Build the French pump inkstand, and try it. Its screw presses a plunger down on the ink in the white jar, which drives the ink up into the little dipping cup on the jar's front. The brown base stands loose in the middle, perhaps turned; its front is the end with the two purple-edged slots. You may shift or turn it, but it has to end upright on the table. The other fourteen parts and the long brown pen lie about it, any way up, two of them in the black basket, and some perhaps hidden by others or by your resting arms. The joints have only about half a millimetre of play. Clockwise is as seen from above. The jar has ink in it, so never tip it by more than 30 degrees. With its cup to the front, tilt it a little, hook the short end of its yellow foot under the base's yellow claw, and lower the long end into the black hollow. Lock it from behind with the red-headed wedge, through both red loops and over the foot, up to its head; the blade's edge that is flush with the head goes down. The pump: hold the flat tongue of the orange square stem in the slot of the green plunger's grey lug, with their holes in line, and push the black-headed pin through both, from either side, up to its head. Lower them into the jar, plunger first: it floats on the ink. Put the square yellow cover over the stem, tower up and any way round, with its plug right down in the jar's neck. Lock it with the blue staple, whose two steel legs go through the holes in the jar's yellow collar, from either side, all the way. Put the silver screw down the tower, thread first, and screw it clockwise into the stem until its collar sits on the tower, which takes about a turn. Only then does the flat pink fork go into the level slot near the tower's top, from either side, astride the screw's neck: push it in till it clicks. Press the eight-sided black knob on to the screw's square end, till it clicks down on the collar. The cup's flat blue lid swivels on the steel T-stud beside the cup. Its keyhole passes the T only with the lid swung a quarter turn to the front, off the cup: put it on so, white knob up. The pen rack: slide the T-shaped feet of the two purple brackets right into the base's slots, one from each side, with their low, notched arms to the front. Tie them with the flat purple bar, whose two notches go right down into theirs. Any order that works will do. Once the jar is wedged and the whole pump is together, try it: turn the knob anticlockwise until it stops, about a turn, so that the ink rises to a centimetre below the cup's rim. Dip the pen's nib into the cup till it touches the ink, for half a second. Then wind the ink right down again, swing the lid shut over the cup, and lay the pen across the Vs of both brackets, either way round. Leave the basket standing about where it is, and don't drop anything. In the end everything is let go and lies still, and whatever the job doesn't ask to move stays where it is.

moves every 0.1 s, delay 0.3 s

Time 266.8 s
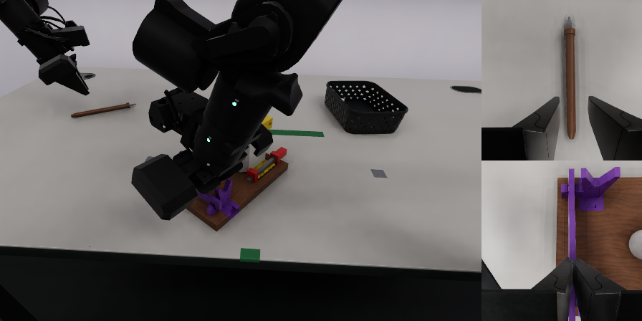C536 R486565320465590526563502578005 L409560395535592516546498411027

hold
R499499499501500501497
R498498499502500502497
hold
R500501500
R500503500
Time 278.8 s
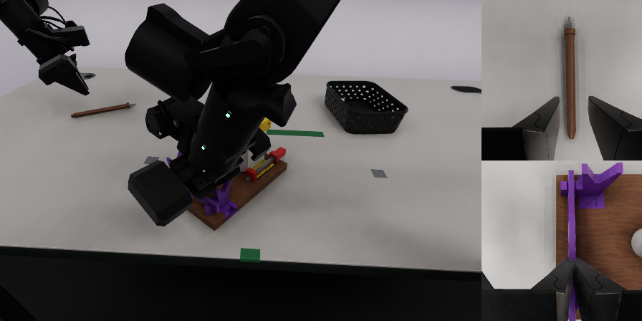C536 R485567320466589529565500576005 L409560395535592516546498411027

R501505499501500501497
R501504499
R501503499
R501504499
R501503500
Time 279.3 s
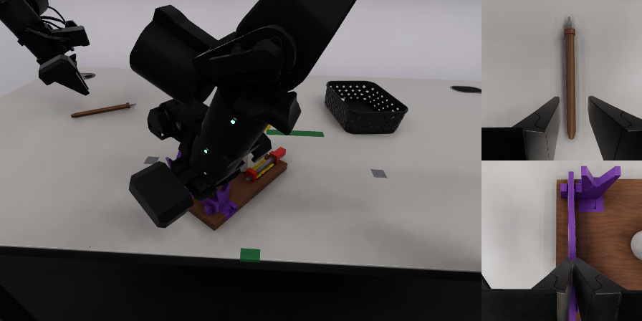C536 R485567320463587532565500576005 L409560395535592516546498411027

R500503499
R501504499
R501503499
R501503499
R501504499
R501504499
R501503499
R501503499
R501504499
R501502499
R500499500500500500497
R499497501501500501497
R499496501
R500498500
hold
R499499500500500501514
R499499500500500501509
R499499500500500500506
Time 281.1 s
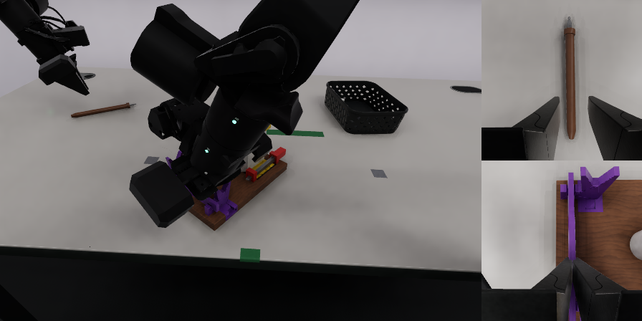C536 R485566320463587532565500576005 L409560395535592516546498411027

hold
hold
hold
R499499502497500497500
R497498502494500493500
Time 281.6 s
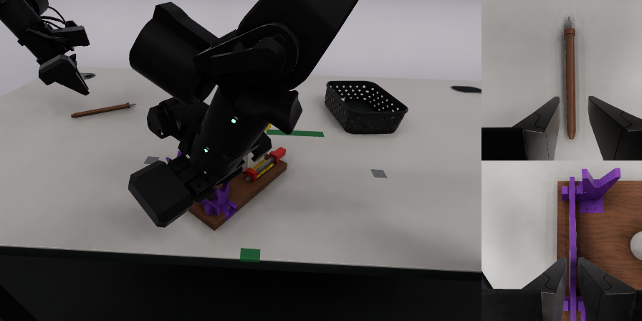C536 R485566320462587532565500576013 L409560395535592516546498411027

R496498503492500491500
R497498502492500490500
R497499502492499490500
R498499502493499490500
R497499502492500491500
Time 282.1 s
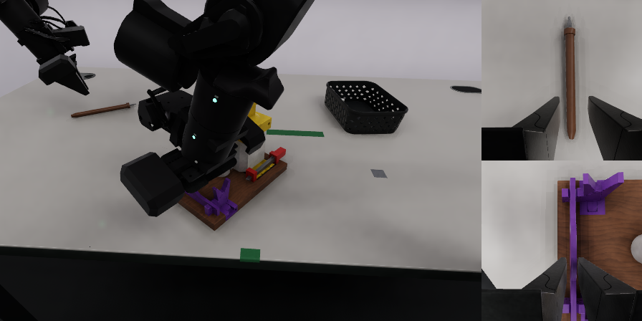C536 R484565321470592525565501576013 L409560395535592516546498411027

R497499502492500491500
R498501502492500490500
R497501502493499490500
R498501502492500490500
R497501502492500491500
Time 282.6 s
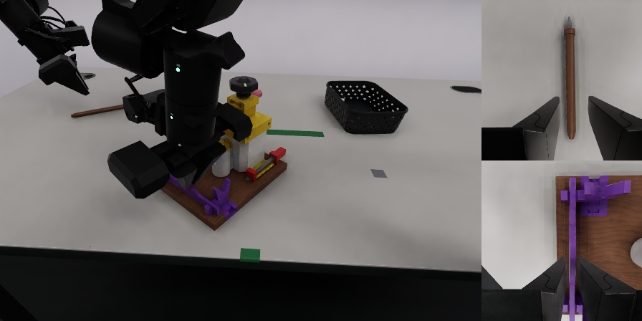C536 R482565322486598511565500576013 L409560395535592516546498411027

R499501501495500494500
hold
hold
hold
hold
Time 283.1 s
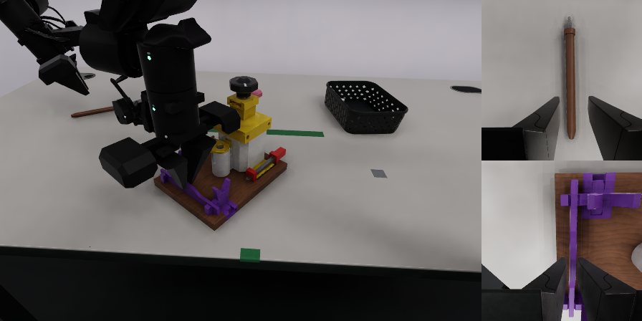C536 R481565323499600500565500576013 L409560395535592516546498411027

L504510502
L507519504
L507520504
L505516503
L503512503
L503511502
L503509502
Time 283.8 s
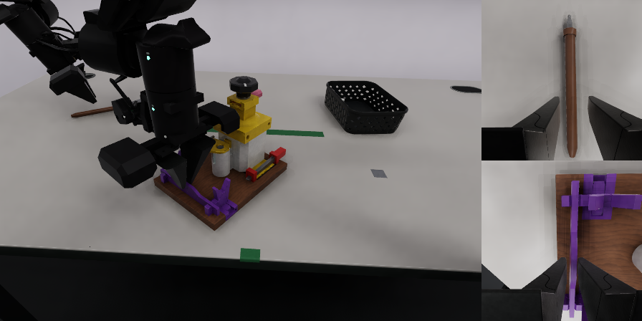C536 R481565323499600500565500576013 L411566396535592516546498411027

L502506502
L502506501
L501506501
L502506501
L502506501
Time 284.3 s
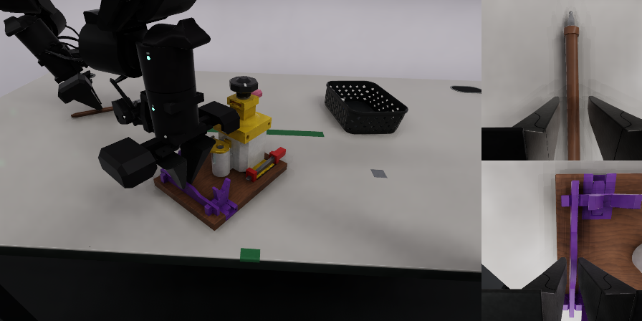C536 R481565323499600500565500576013 L413570397535592516546498411027

L501504502
L500504501
hold
L500500500500499500474
L500500500500500500474
